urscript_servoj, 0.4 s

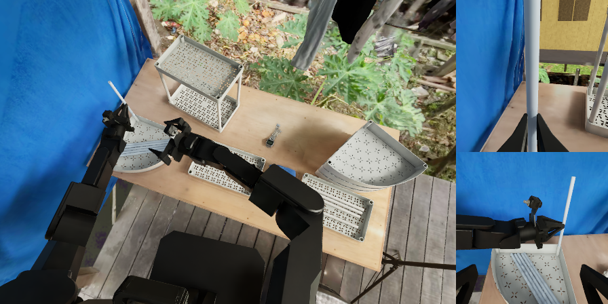R joints -56 8 82 -72 -55 15 5, 460 198 268, 20 95 -22, 98 -20 0, 98. L joints 24 -27 -13 48 29 -4 18, 598 417 146, 100 7 -1, 7 -100 -1, 8. Camera 191 -90 1026, 33 8 -94, 21 -98 -1
servoj([-0.9830, 0.1391, 1.4269, -1.2555, -0.9625, 0.2557, 0.0891]) # right
rq_move(4) # right
servoj([0.4143, -0.4651, -0.2274, 0.8420, 0.5127, -0.0759, 0.3138]) # left
rq_move(235) # left

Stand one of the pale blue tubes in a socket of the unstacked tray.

rq_move(1) # right
servoj([0.4164, -0.4586, -0.2308, 0.8432, 0.5122, -0.0746, 0.3095]) # left
rq_move(255) # left
